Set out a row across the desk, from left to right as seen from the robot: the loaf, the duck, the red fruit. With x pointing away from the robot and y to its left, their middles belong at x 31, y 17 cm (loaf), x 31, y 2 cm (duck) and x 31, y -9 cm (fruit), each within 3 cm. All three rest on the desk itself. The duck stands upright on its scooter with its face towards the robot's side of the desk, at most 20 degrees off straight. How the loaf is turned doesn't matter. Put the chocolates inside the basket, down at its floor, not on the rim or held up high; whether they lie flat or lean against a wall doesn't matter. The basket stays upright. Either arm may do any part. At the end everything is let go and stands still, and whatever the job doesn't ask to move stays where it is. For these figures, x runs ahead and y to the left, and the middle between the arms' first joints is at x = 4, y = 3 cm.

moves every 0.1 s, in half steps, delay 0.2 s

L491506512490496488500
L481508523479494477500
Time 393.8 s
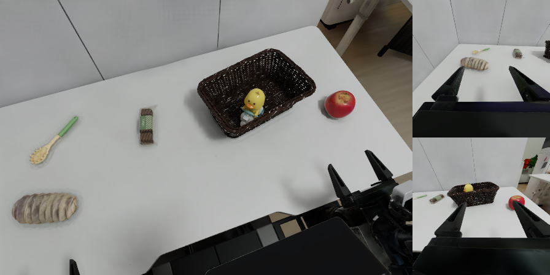C565 R582630296466493594594503534092 L426639242468505594594496533092

L476512532475490470500
L483508534479492469500
L476510532480484467500
L474510531480482467500
L476508532481480470500
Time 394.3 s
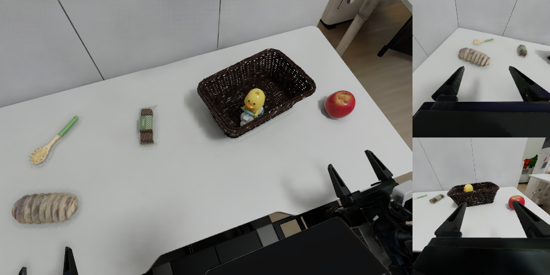C565 R582630296466493594594503534092 L422642248465527590590481540092

L482506532481482472500
L488506532480486473500
L481506529480480473500
L478506526477474477500
L478506526476474478500
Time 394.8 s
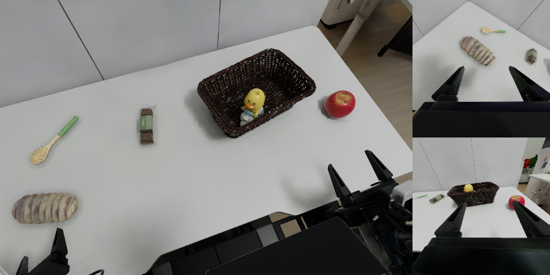C565 R582630296466493594594503534092 L417645255461550578574467558092

L483504530477476481500
L479504529476472483500
L481506529478472485500
L480506531477470487500
L480506531476470491500
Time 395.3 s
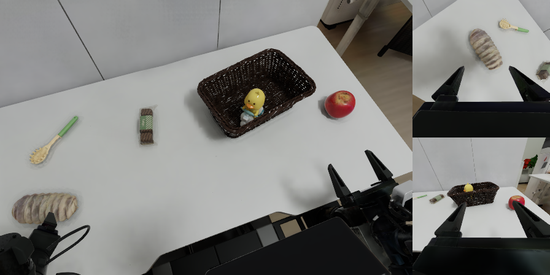C565 R582630296466493594594503534092 L412647260456571555550469581092

L479506533477470494500
L479508535478468496500
L479508535479468499500
L478508537480472501500
L479508535482476502500
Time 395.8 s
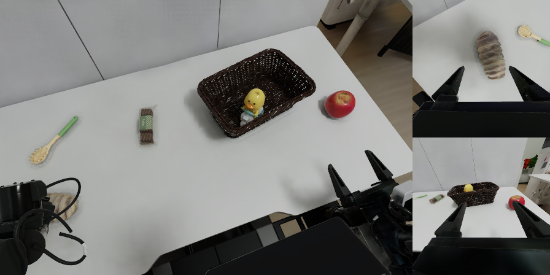C565 R582630296466493594594503534092 L407649266449582526523483596092

L483506528487482502500
L485504522490486503500
L487502519494488504500
L488502517497490503500
L490504516495492502500
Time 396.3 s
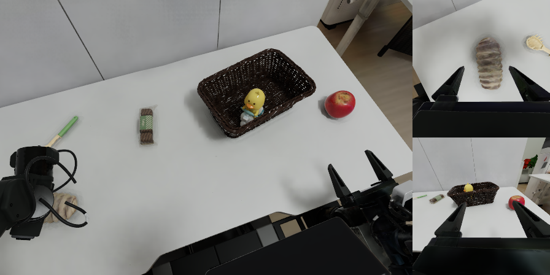C565 R582630296466493594594503534092 L403651272445583507505496600092

L489502513495490502500
L488502515497490503500
L489502513497492501500
L493502508
L494500504
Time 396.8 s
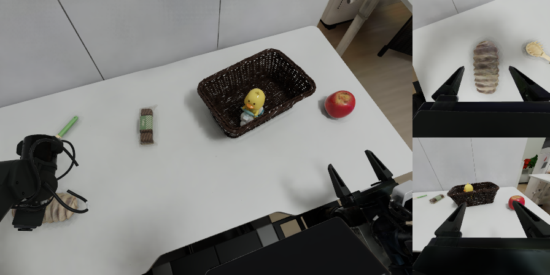C565 R582630296466493594594503534092 L401652275443582499499500600092

L495498502
L496498501
hold
hold
hold
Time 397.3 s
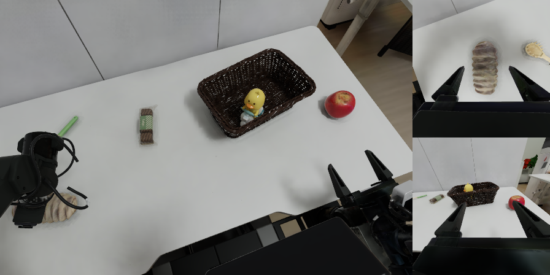C565 R582630296466493594594503534092 L401652276443582499498500600092

hold
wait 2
L498520499
L496542499
L498554495
L500554494
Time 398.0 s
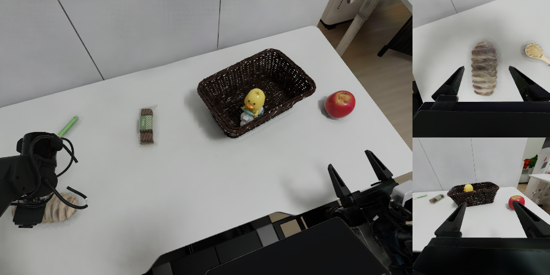C565 R582630296466493594594503534092 L400653276443582499497499600092

L500544494
L500536494
L501520496499500502460
L501508496499500502460
L501502498500500500460
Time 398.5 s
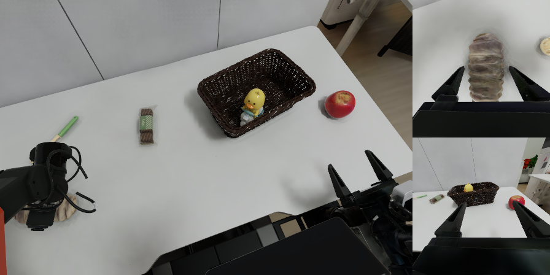C565 R582630296466493594594503534092 L400664276443582498496500600085

L501502498498500499460
L503502499500500500460
L502502501500502500460
L501484498
L501464498
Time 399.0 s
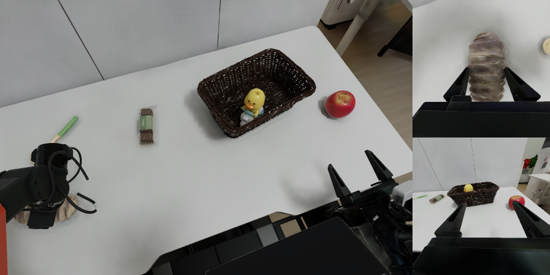C565 R582630296466493594594503534092 L399664275443582498496500600067

L499438502
L500418506
L500444506
L499476508
L499496502
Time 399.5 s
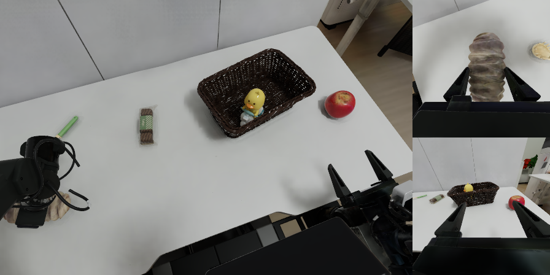C565 R582630296466493594594503534092 L400654275443582497496501600067

hold
hold
hold
L529500508500506500490
L558500515500510500490
L575502521500518500490
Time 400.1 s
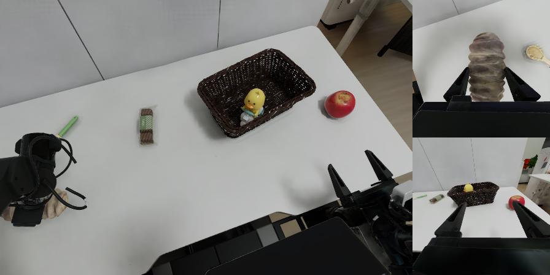C565 R582630296466493594594503534092 L400652275443582498496500600067

L577502524500522500490
L575504521500522500490
L573504520500524500490
L572504518500524500490
L570502517500524500490
